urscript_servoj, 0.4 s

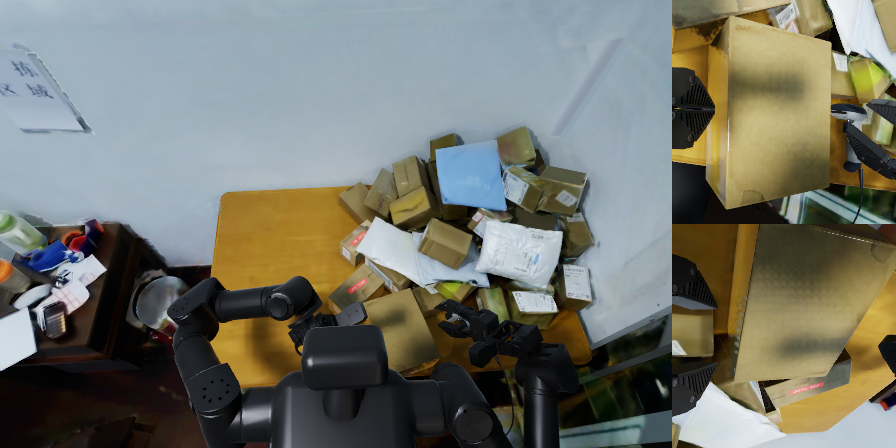R joints 43 -27 -48 -125 6 -42 76, 277 -314 154, 49 56 -66, 70 20 69, 52. L joints -64 34 -68 -136 124 67 59, 221 -77 161, 16 -52 -84, -96 -26 -2, 0. Camera -96 7 1278, 54 -2 -84, -5 -100 -1
servoj([0.7538, -0.4686, -0.8444, -2.1820, 0.1067, -0.7257, 1.3261]) # right
rq_move(133) # right
servoj([-1.1100, 0.5851, -1.1938, -2.3716, 2.1594, 1.1771, 1.0336]) # left
rq_move(255) # left

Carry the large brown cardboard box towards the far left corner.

servoj([0.7185, -0.3890, -0.7385, -2.1014, 0.2659, -0.8271, 1.2471]) # right
rq_move(137) # right
servoj([-0.9612, 0.5703, -1.2085, -2.3360, 1.8931, 1.2210, 0.8993]) # left
